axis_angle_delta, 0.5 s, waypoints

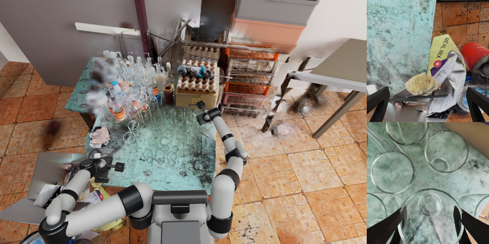R 625 -159 133, 44 24 -86, 46 -89 -1, 55. L 241 384 197, 1 -1 -100, -100 2 -1, 89. Camera -185 5 1291, 56 -3 -83, -4 -100 1

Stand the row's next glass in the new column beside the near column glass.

right position: -15.7 -0.3 -0.4; rotation: -0.03 0.01 1.00 15.2; gripper: 5.0
left position: 0.0 0.0 0.0
